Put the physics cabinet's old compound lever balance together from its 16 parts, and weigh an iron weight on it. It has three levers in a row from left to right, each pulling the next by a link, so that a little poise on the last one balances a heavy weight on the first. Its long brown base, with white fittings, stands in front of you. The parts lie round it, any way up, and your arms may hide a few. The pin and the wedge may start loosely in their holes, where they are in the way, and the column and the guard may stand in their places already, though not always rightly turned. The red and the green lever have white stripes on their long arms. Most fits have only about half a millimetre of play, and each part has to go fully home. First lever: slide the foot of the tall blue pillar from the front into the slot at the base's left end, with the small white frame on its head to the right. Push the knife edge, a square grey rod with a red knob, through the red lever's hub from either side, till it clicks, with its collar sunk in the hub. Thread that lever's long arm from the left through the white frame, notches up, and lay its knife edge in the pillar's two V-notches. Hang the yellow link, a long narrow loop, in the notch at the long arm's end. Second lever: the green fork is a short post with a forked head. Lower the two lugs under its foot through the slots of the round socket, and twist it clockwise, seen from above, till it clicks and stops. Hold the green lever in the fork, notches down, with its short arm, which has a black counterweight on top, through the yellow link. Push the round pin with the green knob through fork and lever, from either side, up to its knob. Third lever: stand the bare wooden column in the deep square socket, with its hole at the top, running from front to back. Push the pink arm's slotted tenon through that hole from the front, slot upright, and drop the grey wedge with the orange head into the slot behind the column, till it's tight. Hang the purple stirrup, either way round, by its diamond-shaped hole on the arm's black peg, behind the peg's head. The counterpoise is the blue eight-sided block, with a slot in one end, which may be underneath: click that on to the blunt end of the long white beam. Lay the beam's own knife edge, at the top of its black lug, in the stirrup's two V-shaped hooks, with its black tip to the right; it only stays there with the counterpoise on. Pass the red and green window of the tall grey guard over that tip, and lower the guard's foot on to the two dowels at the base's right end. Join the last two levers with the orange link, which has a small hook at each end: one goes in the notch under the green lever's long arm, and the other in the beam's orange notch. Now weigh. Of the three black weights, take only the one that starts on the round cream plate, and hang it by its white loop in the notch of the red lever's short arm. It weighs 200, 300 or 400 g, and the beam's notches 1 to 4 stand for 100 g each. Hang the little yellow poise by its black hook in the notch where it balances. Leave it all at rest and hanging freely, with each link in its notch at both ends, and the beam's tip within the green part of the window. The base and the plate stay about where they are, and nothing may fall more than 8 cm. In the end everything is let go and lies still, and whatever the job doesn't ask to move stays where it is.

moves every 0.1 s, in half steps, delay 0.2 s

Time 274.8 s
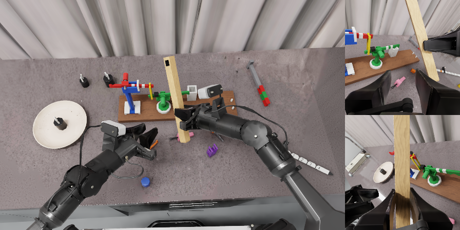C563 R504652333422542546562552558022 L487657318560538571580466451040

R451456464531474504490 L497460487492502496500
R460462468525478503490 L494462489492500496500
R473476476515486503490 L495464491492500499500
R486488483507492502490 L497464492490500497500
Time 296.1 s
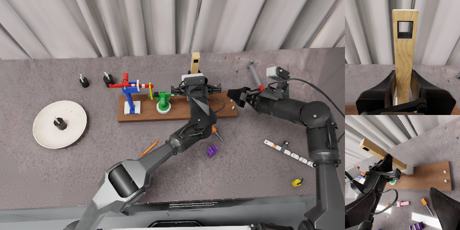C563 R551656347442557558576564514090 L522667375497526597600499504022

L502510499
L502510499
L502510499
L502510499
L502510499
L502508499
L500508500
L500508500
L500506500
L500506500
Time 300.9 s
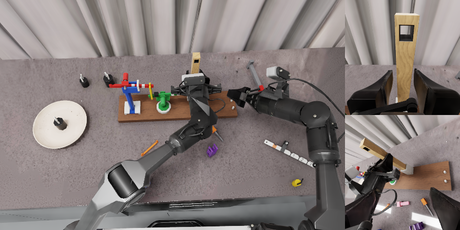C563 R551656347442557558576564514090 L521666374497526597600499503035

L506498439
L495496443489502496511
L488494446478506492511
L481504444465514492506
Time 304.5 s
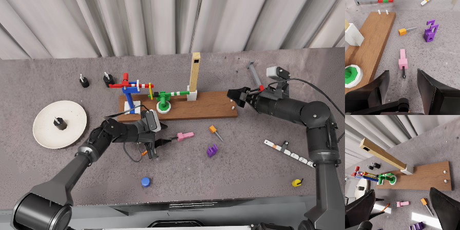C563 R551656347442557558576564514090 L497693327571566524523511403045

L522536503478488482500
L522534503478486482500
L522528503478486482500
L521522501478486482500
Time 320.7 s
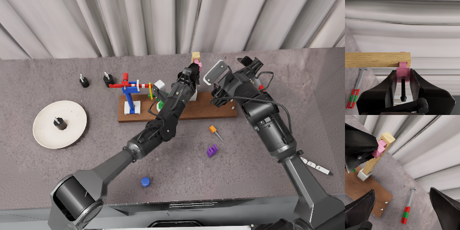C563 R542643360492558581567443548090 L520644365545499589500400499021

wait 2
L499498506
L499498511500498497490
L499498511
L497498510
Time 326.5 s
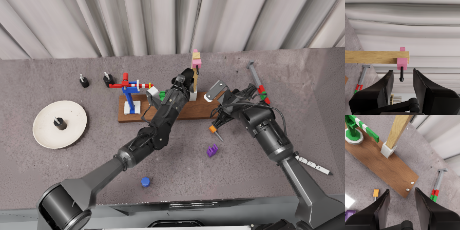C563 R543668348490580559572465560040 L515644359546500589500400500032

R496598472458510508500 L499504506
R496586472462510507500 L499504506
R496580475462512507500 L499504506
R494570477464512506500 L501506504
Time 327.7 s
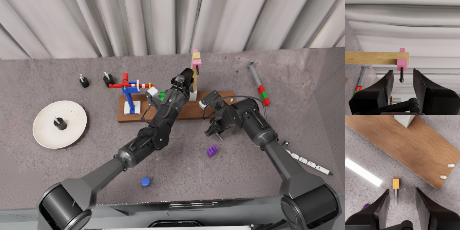C563 R541693343490595528580491559040 L515644359546499589499400500032

R489528486480504503500
R492524483481504502500
R495518481484502502500
R497514480486502501500
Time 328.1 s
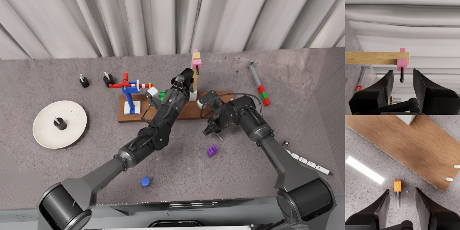C563 R540696344490597524581494559040 L515644359546499589499400500032

R497510480488502502500
R497510480488502502500
R497512480488500502500
R496510482488500502500
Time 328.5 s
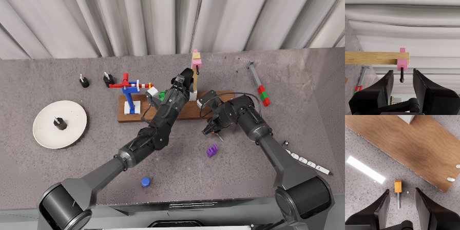C563 R540697344490597523581495558040 L515644359546499589499400500032

R498508488493500501500
R499504493
hold
hold
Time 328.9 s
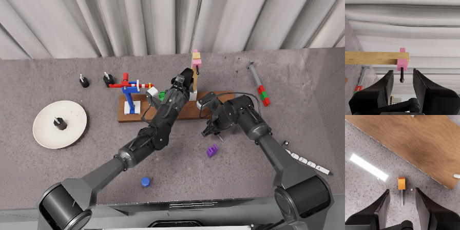C563 R540698341489598519582498558040 L515644359546499589499400500032

R500516500495498497500
R498532501489498496500
R498528501492500496500
R498528501492500496500
R498524501492500496500
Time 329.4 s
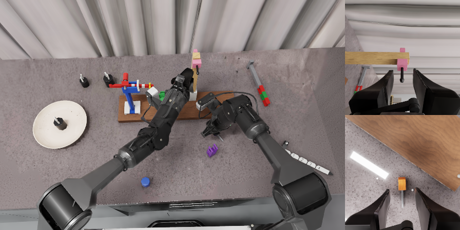C563 R540701341491598515582499558040 L515644359546499589499400500032

R498526504492500496500
R498518501495500497500
R500512500495500497500
R500512500495500497500
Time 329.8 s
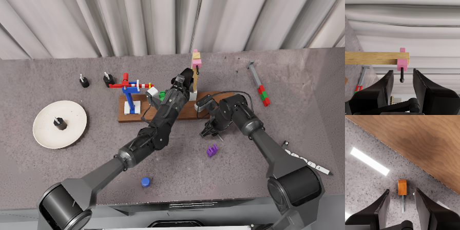C563 R539706342493599511581500558040 L515644359546499589499400500032

R500514500495500497500
R499516498493500495500
R500516497493500495500
R500510497
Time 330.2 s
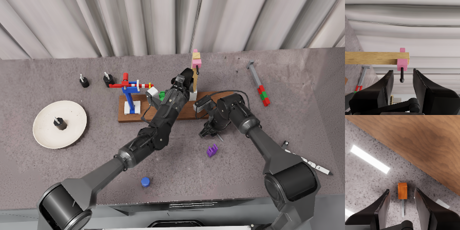C563 R539708342494599508581500558040 L515644359546499589499400500032

R503504498
R503498498
R503496498
R503496498
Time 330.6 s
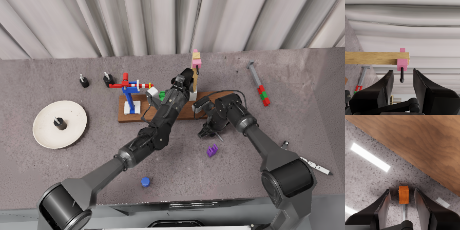C563 R539710342494600506581501558040 L515644359546499589499400500032

R503496498
R504498499
hold
hold
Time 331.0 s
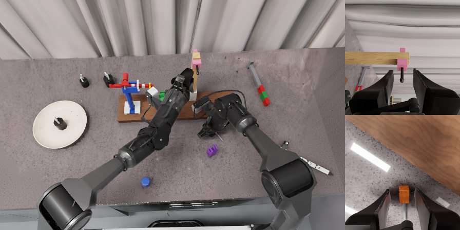C563 R539710342495600506582501558040 L515644359546499589499400500032

R500498500500500500461
R500498500500500500461
R500498500500500500475
R500498500500500500487
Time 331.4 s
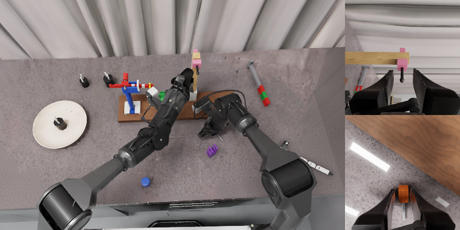C563 R539710342495600506581501558020 L515644359546499589499400500032

R500500500500500500487
R500500500500500500487
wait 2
R501484502504500502490
R501470502508500504490
R501456502512500506490
R501450502512502506490
R502468499508502504490
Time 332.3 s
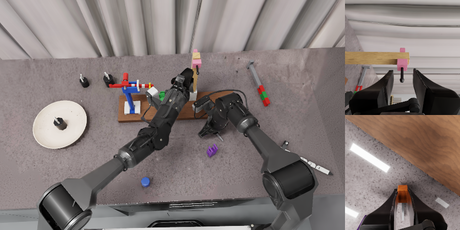C563 R539707342494600508581500558014 L515644359546499589499400500032

R503484500
R501496502
hold
hold
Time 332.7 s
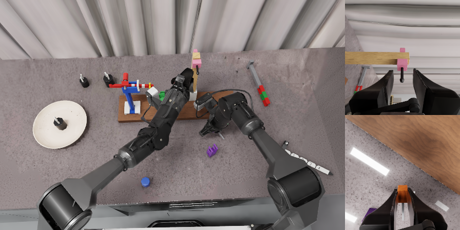C563 R539702342493599512582499558014 L515644359546499589499400500032

R507492502508502497490 L478500502500500503540
R514484502515504493490 L457498504499500506540
R515468503528506490490 L459494510502504519540
R513456510540508489490 L468488515506506531524
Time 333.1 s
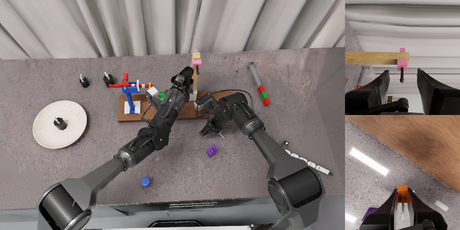C563 R540702341494599513582498557014 L514644359546500589500400500056

R506444518548510493490 L482486519510510541511
R500436523550510496490 L491482520513510546500
R492428532552510505490 L489478522514510547500
R484422538553510509490 L489482522514510547500
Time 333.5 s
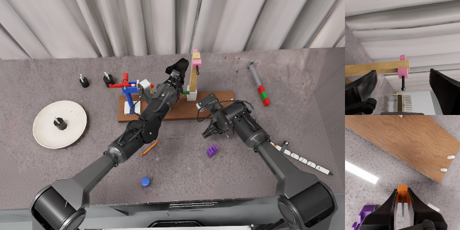C563 R542694341501595531584482551014 L510643362549505587516401497089

R479418545551510516490 L489492524513510546500
R474414548551510519490 L487498526513512546500
R478438540537506514490 L489504519508508532500
R478436543537506514490 L486502518509508531500
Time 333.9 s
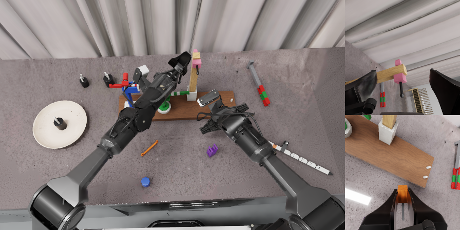C563 R541682345500584554589475539014 L509639365554511584540409486089

R477428549538506516490 L486498521511508530500
R478432546534504514490 L486496518507508522500
R476420550538504519490 L486498518509508524500
R475412553541504519490 L485498520508508527500
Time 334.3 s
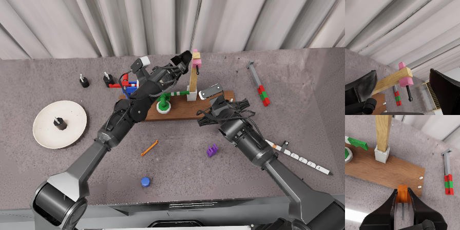C563 R539674350499575566593477528014 L508639368556517581557421477089

R477422549536504517490 L487500516506508521500
R479416550539504517490 L484500515507508522500
R478412553541504519490 L481502518510510528500
R479422550537502514490 L485500517507508522500
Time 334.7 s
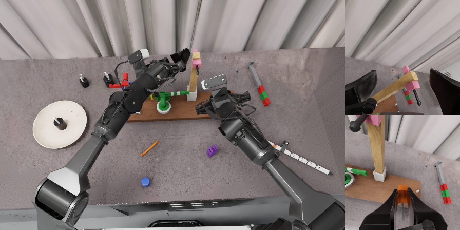C563 R538664356497564577597482519014 L507639370557521579567432469089

R477418551538500516490 L482500516507510525500
R478414553540502515490 L481502518510512528500
R479426545534500511490 L483502514507510522500
R482422545536500513490 L480502516509512524500
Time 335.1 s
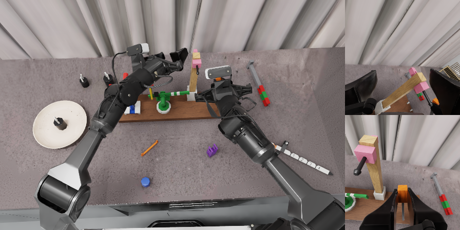C563 R537654362497551586599490510014 L504640373558525577575446461089

R480416546537498511490 L475502520510512528500
R480412546538498513490 L471504521512516534500
R484412544540498512490 L468508520513516536500
R488434533529496505490 L479504512507512522500
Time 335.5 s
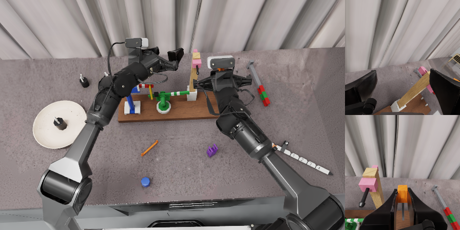C563 R536644368496537593600498505014 L500642377558531575580463453089

R485442530525496503490 L477504510506512521500
R484446528524496501490 L479502509506514518500
R484450528521496501490 L479500509505512516500
R481458528519496498490 L482500506504510512500
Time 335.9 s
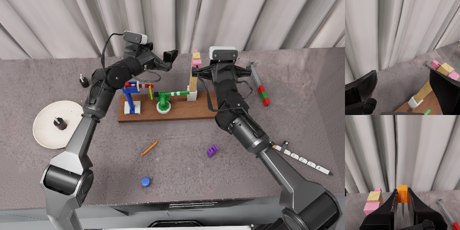C563 R535636372496524597600504503014 L496644380558538572581482444089

R480464523515496496490 L487496503502508506500
R481470521513496494490 L492494499502508503500
R481472518512496496490 L496492498501508502500
R483472514512496496490 L498492497
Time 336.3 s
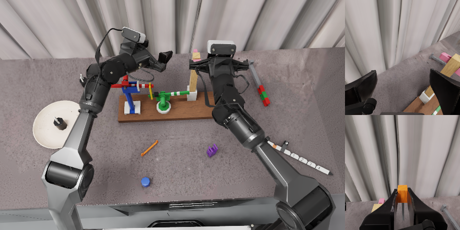C563 R533632376495519598600507504014 L492647382557542571580493440089

R483474514511494494490 L501490494498504494500
R480474513511494494490 L504488492498502491500
R478474515511494494490 L507486492497502490500
R483476511509496493490 L505486493497502490500
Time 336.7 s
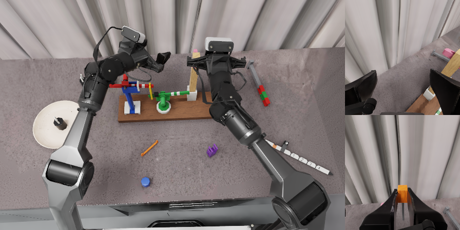C563 R531632378495518598600508503014 L491648383557543570578498438089

R487476506509496493490 L505486493497502490500
R488476502509496493490 L505488493497500490500
R492476499509496493490 L505490493498500491500
R492476499509496493490 L503492495
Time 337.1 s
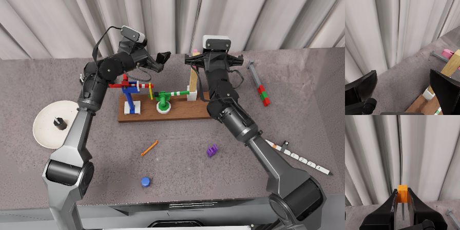C563 R530632380495517598600508504014 L491647382558543570578496438089

R493476501509496493490 L502494496
R493478501508496494490 L500496497
R494484499505496496490 L499496498
R494492499
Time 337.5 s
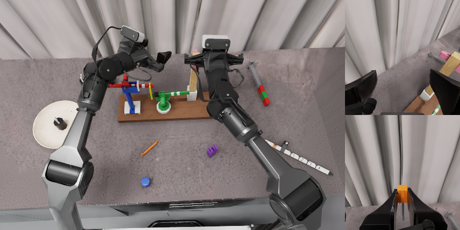C563 R530630380494515599600506505014 L492646382559542569578494437089

hold
hold
hold
hold
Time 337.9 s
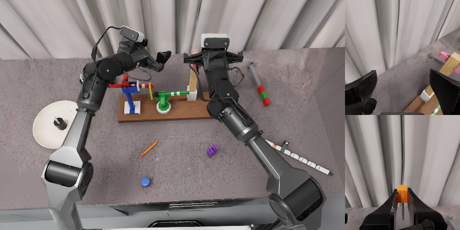C563 R529628380493514599600505506014 L491646382559541570578494438089

R494502499503500500490
R489502499507502499490
R487502503506502501490
R488506507
R492510512
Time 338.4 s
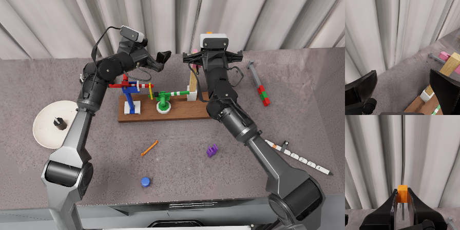C563 R528627380493511599600504507014 L491646382559541570578494438089

R496504514
R502500509
R507498502
R509500498
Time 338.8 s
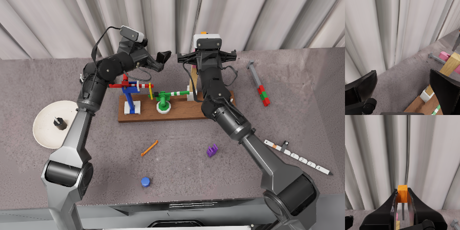C563 R524629382492510599600504508014 L491646382559541570578494438089

R510500500
R512500498
R512500498
R510500500
R507500499
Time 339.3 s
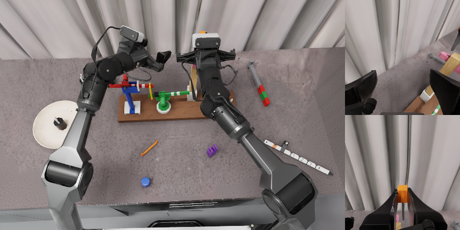C563 R524629382492510599600503508014 L491646382559541570578494438089

R504498499
hold
hold
hold
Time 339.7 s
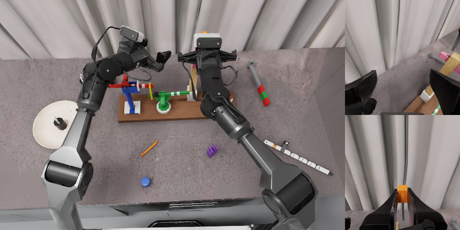C563 R525629382494511599600504506014 L491646382559541570578494438089

R493500498503498500490
R486500496
R483502495
R482506496
R483508498502500499490
R482508499
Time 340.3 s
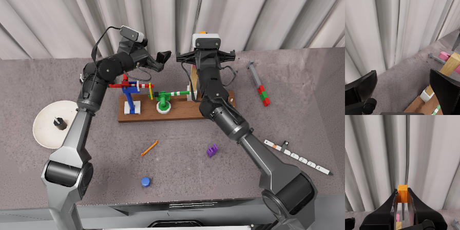C563 R523628381493510599600505507014 L491646382559541570578494438089

R487506500
R494504502
hold
hold
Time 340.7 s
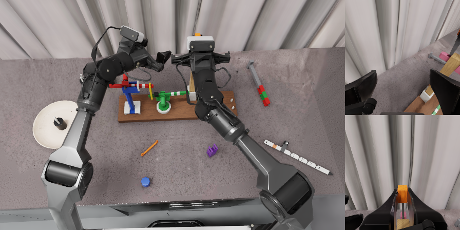C563 R520629381492510599600504508014 L491646382559541570578494438089

hold
hold
R501506502503502500490
R501510502
R500514500
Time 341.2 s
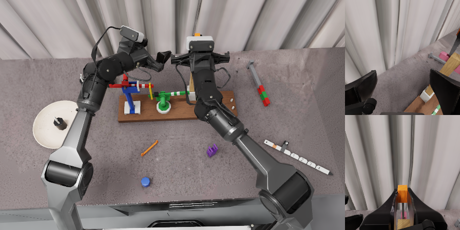C563 R520629381492509599600504508014 L491646382559541570578494438089

R502520499
R502520499500502497490
R502520499
R502514499
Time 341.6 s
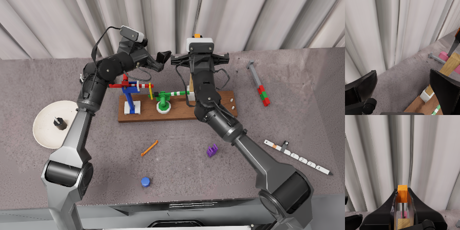C563 R520630381492508599600505507014 L491646382559541570578494438089

R504510499
R504508499
R504506499
R504506499
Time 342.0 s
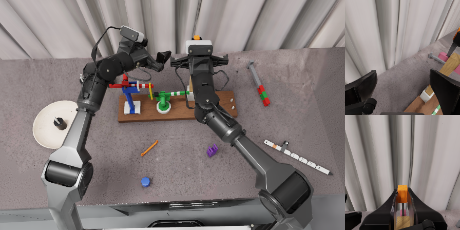C563 R520632381492507599600504507014 L491646382559541570578494438089

R504506499
R504506499
R504504499
hold
hold
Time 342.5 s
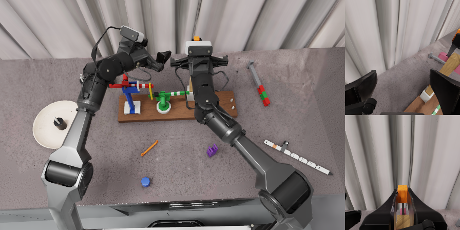C563 R520633381493508599600504507014 L491646382559541570578494438089

R502496499
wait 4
R500504500
R501510502
R501516502498498501490
R501518502
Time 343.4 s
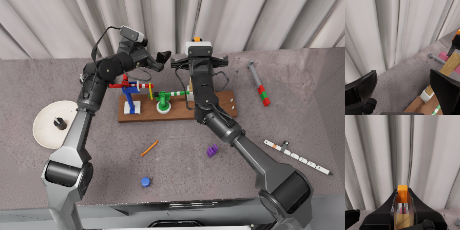C563 R520633381493508599600504507014 L491646382559541570578494438089

R501518502
R500516503498496501490
R500510503
R500510503
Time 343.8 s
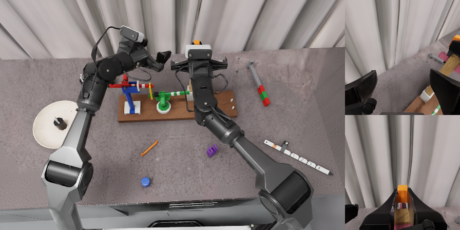C563 R520636381493509599600504507014 L491646382559541570578494438089

R502512503497498500490
R501516504
R499520506
R499520506
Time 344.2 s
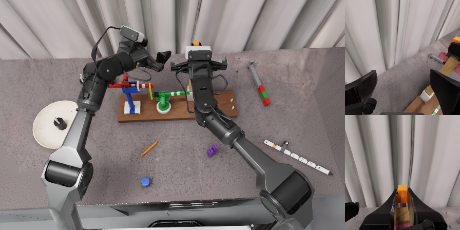C563 R520637381492508599600504508014 L491646382559541570578494438089

R502518506
R501518504
R501518504494500499490
R501518504494500499490
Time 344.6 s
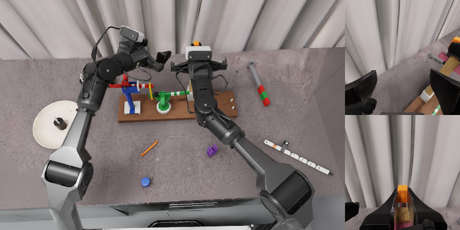C563 R520637381492508599600504508014 L491646382559541570578494438089

R499518506
R499516506
R499516506
R498514504
R498514504
